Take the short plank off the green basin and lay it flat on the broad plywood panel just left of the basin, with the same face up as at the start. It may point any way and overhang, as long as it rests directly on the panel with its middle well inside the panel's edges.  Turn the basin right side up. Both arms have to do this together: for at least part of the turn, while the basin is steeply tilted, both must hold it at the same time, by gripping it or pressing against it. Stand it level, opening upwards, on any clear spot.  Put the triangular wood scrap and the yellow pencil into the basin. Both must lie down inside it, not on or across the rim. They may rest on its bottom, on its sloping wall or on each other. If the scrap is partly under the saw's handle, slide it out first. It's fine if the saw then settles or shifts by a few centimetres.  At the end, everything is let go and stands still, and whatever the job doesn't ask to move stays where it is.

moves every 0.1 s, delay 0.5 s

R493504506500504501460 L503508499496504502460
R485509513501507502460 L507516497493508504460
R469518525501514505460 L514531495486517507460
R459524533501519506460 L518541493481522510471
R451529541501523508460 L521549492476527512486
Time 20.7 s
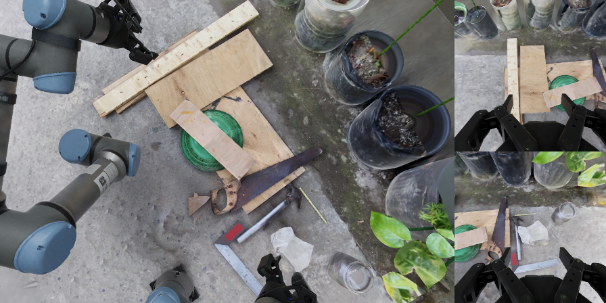C579 R541698211538589524551501414088 L448694365542587526553500415087

R450530542502524508460 L521551491476528513495
R450534543502525508466 L521552491476529512500
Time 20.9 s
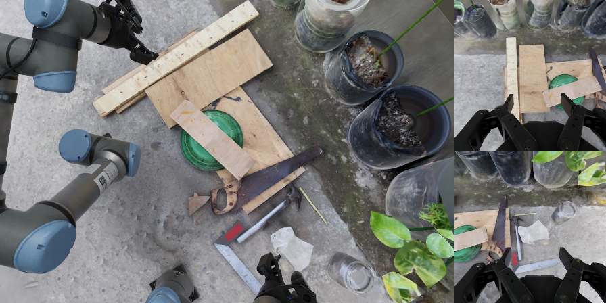C579 R538700214538590522546503411063 L449698364540590518547497412062

R452536543502525508482 L521552492476529512500
R454540544502525508492 L521551492475529513500
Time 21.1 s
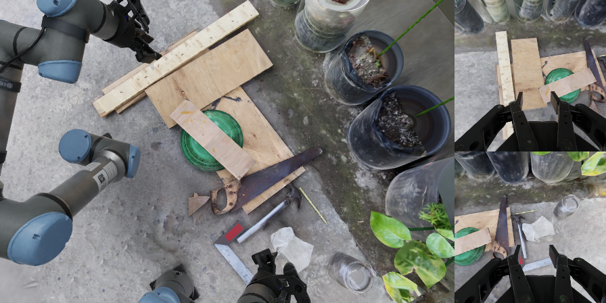C579 R532703219536591519537504407047 L452704364538592505537490408045

R455541544502525508500 L521551492475529513500
R457544544501525508500 L521551492475528513500
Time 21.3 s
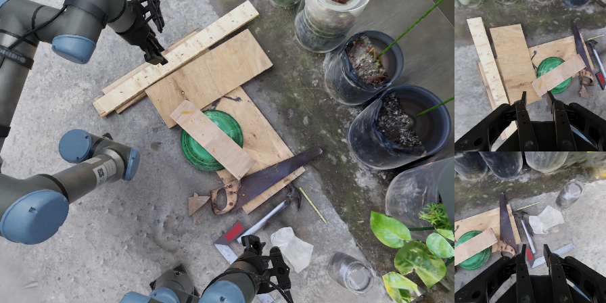C579 R520710229534593514518508402013 L457716362526594479518474405040

R459545543501524508500 L521552492476528513500
R461548543502524508500 L521551493476528513500
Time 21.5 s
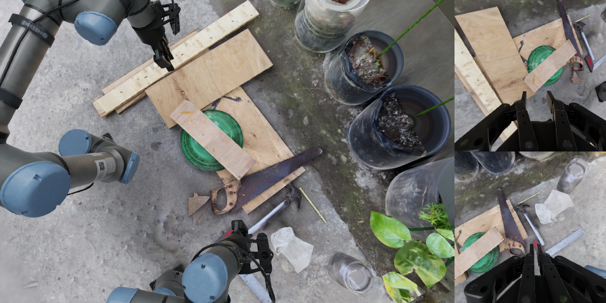C579 R511717237531595510502510400000 L461726360514591461503460408040

R462549543502524508500 L521551493476529513500
R463549543502525508500 L520551494476528512500
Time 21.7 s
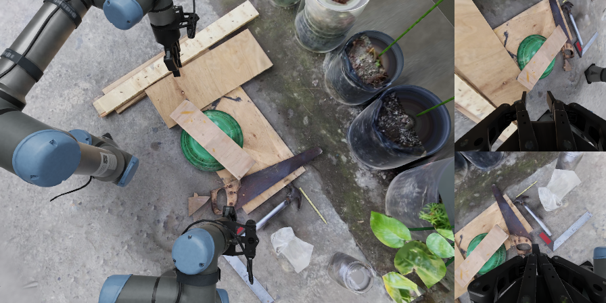C579 R505723243528596507490510401000 L464733359501586449493449414040

R463549542501525508500 L519552494476527512500
R463549542502525508500 L514554494481521510500
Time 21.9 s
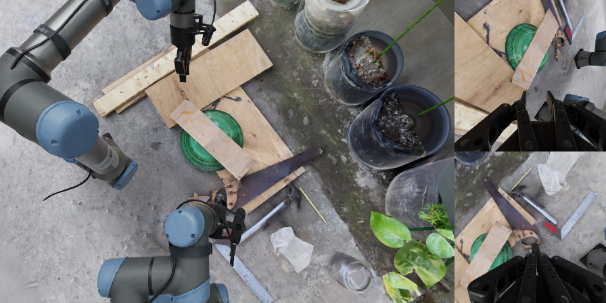C579 R498731251524597503474510404000 L467742358485576437483435425040

R463550542502525508500 L511556495485517508500
R464547541502523508500 L504547495493509504500
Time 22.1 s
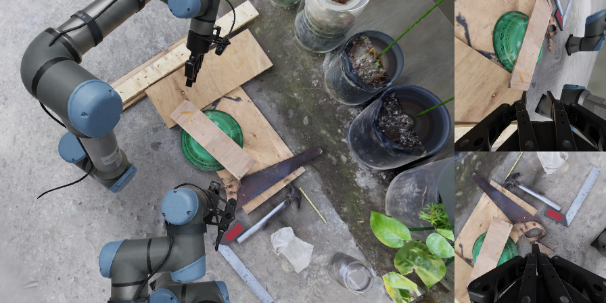C579 R490740259519598502459510410000 L471751356467564431477423440040

R466545539501522508500 L501537497497504501500
R474534530501517506500 L499519499
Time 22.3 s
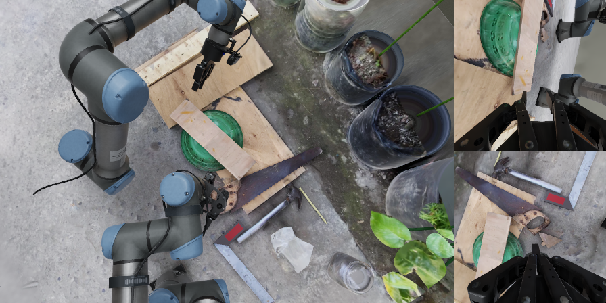C579 R482751269513599500441508420000 L475764355447547430474412461040

R480525523501513504500 L500508500
R490512511501506502500
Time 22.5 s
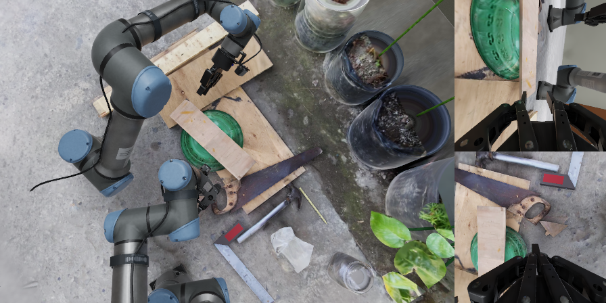C579 R477758274509600500431506428000 L477771354440540431474408469040

R495505505
hold
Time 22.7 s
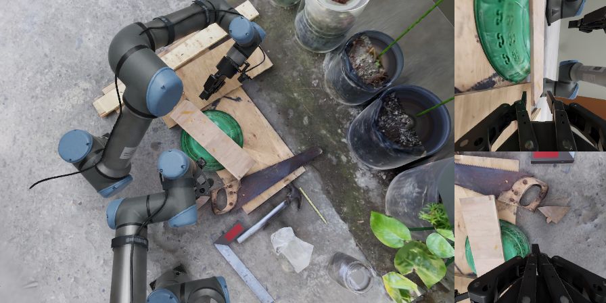C579 R470767282504600499421503438000 L477778354437537432474407473040

hold
hold
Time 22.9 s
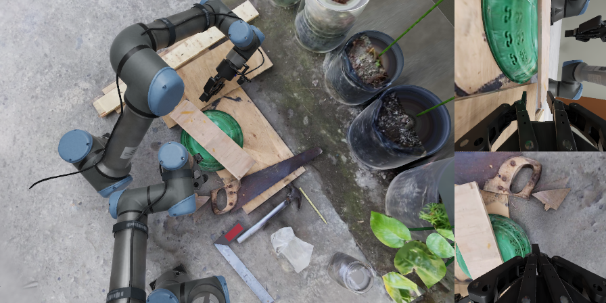C579 R466772286501600500416501446000 L477780354437538432474407473040

L494502494
L487502487
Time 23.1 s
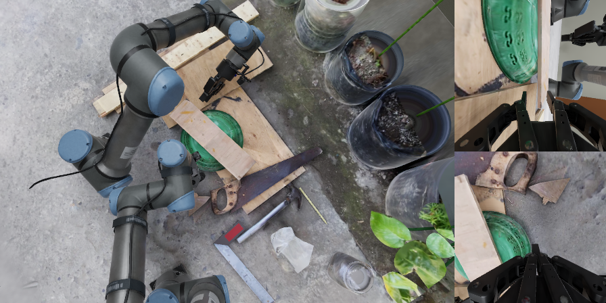C579 R465773287500600500415500448000 L477780354437538432474407473040

L480503479
L477503476
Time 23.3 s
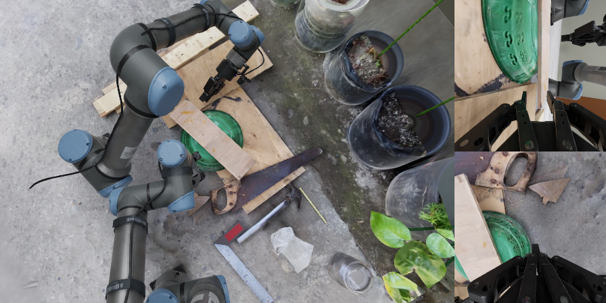C579 R465773287500600500415500448000 L477780353437538432474407473040

L479503477
L483502481
L491501490
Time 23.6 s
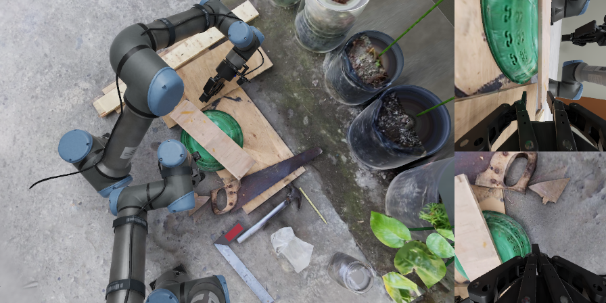C579 R465773287500600500415500448000 L474781351437537432474407473040

L496500495
L500500499
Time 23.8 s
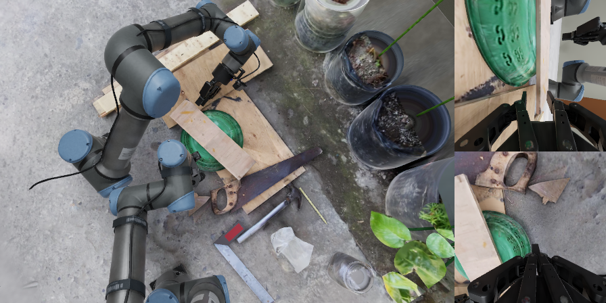C579 R465773287500600500415500448000 L471782347437537432474407473040

hold
hold
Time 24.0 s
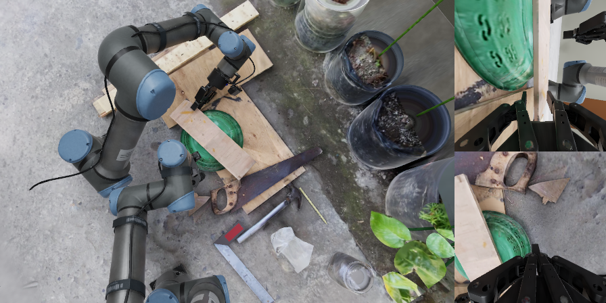C579 R465773287500600500415500448000 L467782343437538432474407473040

hold
L500498500500500500460
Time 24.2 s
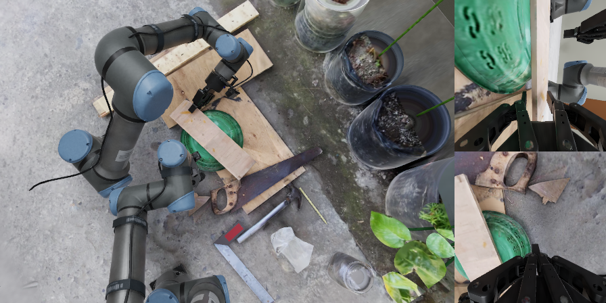C579 R465773287500600500415500448000 L467782343437538432474407473040

L500497500500500500460
L500496500500500500462
L500496500500500501478
L500497500500500500481
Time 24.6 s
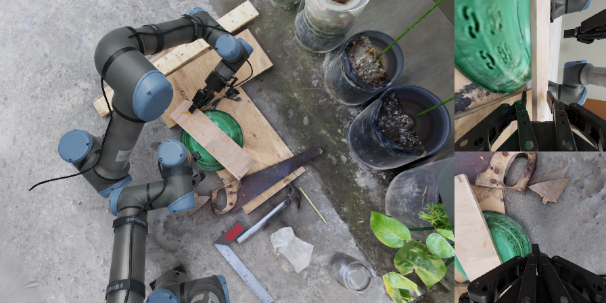C579 R465773287500600500415500448000 L467783343437538432474407473039

L500499500500500500481
L500500500500500500482
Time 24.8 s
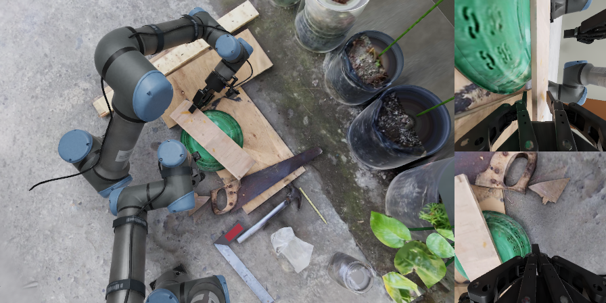C579 R465773287500600500415500448000 L467782343437538432474407473022

hold
hold
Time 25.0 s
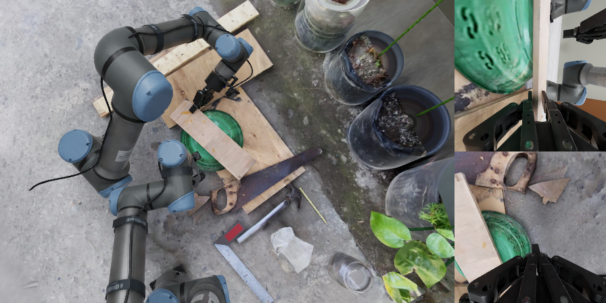C579 R465773287500600500415500448000 L467782343437537432474407473019

hold
hold
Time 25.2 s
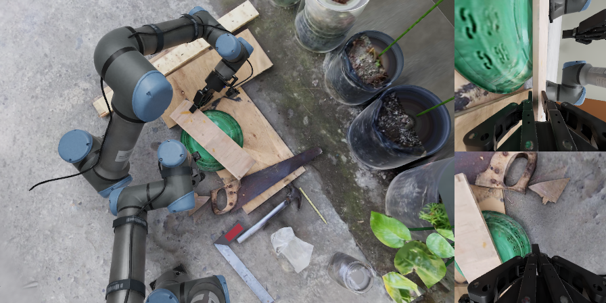C579 R465773287500600500415500448000 L467781342437537432474407473018

R500501500 L499492499
L499483498
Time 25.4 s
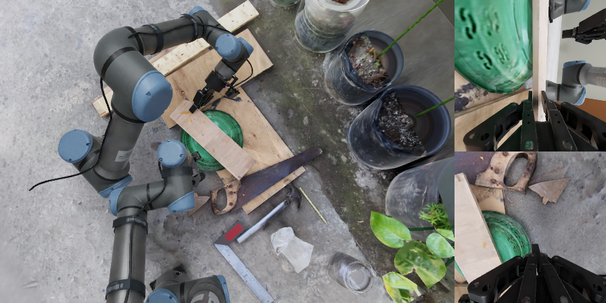C579 R465773287500600500415500448000 L467781343437537432475407473018

R497506506 L497463500501494500490
R493511511 L497451504502489500485
R485520522 L496460513505476499488
R480526529 L497477518507468499489
R481534528 L497493523508462499489
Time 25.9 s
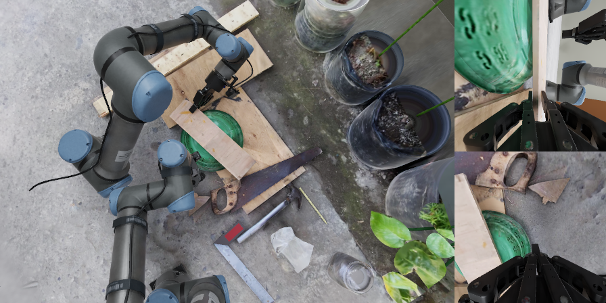C579 R465773287500600500415500448000 L466779342437537432475407473015

R485536522 L499497524508463499490
R495533512 L499500524508463499490
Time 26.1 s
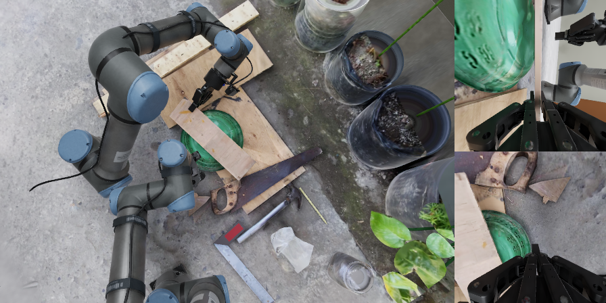C579 R464775289500600500415500448000 L466771343441538429476408470011

R501529508 L499500525508462499490
R509517505 L498501525508462499490
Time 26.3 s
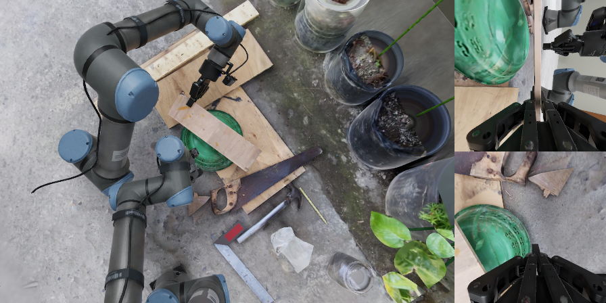C579 R461779294500600500415500448000 L465766346456542420483409462011

R512509506 L497503527508462499490
R514501508 L496508529508464500490
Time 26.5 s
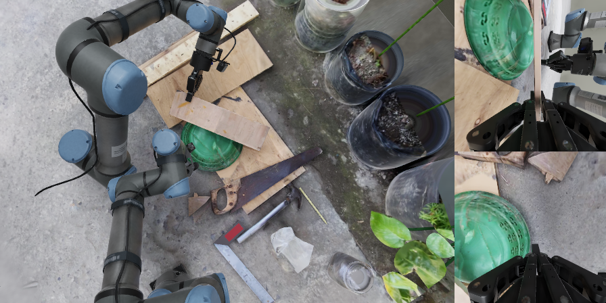C579 R458785298500600500415500448000 L465765350476546414492411455011

R514501508 L495513531508464500490
R514501508 L493523526505476500490
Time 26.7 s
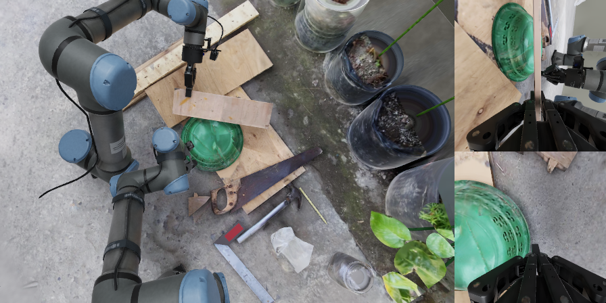C579 R458790300500600501415500448000 L465766354497551414503414449011

R514501508 L491530519503488499490
R513502508 L494528510
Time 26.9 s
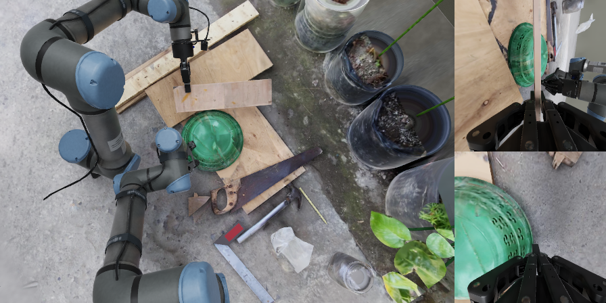C579 R460792301500600501415500448000 L465766359518555418516416447011

R513502507 L496520504
R508502504 L499509500
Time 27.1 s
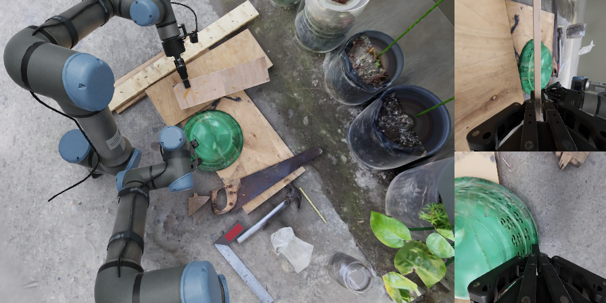C579 R462792303500600501415500448000 L464769365536559428528419448011

R504501501 L499504500
hold
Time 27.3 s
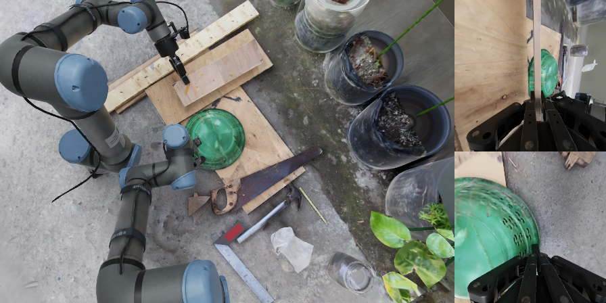C579 R465792304500600501415500448000 L462774369543560433533420450011

hold
hold
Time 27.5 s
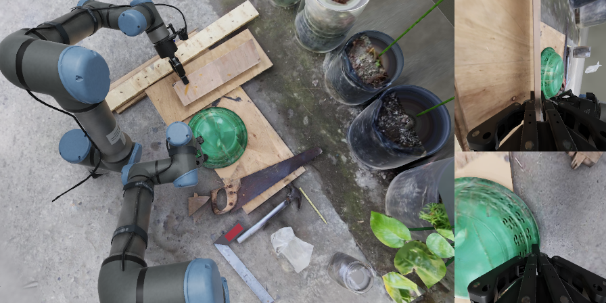C579 R467792306500600501415500447000 L462778370544560433533420449011

hold
hold
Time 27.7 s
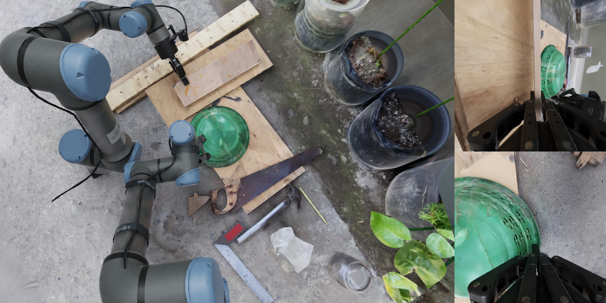C579 R468792306500600501415500448000 L462779370544560433533420449011

R500490499499500500540 L500503500500500500540
R499479499499500500540 L500505500500500500540
R497454499501500500540 L500507499499500500540
R496439498502500500537 L500507499499500500540
R509431496513503499524 L499507500500500500540
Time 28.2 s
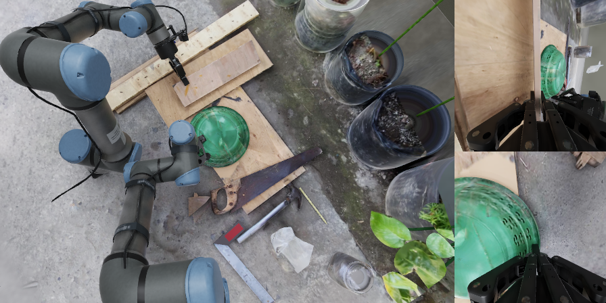C579 R468792306500600500415500448000 L461779370544560433533420449011

R522435495523506498511 L499506502500500500539
R536450492534509497500 L495503507500500500527
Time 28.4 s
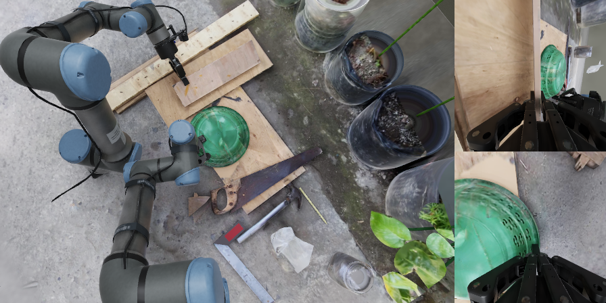C579 R468789306500600499415500448013 L461780370544560433533420449023

R541463492537510497500 L492500512500500500514
R545477491539510497500 L492487511
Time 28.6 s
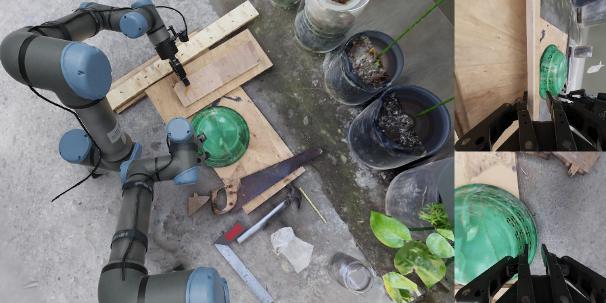C579 R467779305500600500415500448039 L461781370544560433533420450048

R545480492539510497500 L495477507
R545483492538510497500 L500461493500494502500
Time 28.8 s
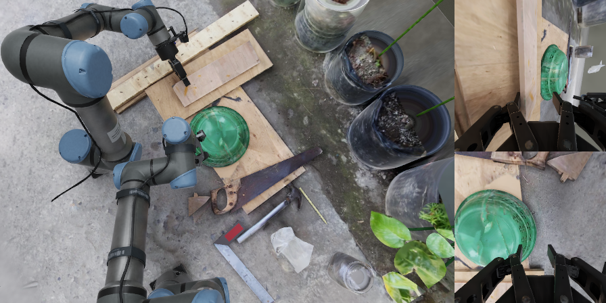C579 R471767304502599513413508451051 L461782370544560433533420449073

R545483491538510497500 L504452483501487503500
R542485492535509497500 L514465457502475506500
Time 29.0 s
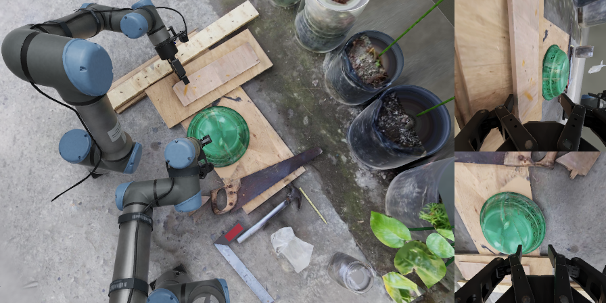C579 R480759303506591541410523462051 L460782373544560433533420449087

R528490493524506497500 L512485467501481504500
R528490493523506497500 L517500454502477505500
